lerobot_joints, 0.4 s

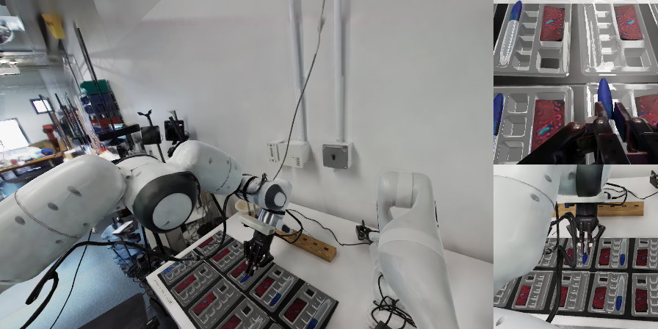R joints 2 65 12 -66 -8 87 4, 532 89 47, -69 -10 -71, -16 99 2, 14. Camera 290 -402 644, 50 80 -34, 81 -57 -16
{"j1.pos": 1.6, "j2.pos": 65.4, "j3.pos": 11.6, "j4.pos": -66.3, "j5.pos": -8.2, "j6.pos": 86.7, "j7.pos": 3.8, "grip.pos": 16}

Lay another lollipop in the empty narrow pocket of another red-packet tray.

{"j1.pos": 2.0, "j2.pos": 67.3, "j3.pos": 10.8, "j4.pos": -63.2, "j5.pos": -7.8, "j6.pos": 86.1, "j7.pos": 4.2, "grip.pos": 0}
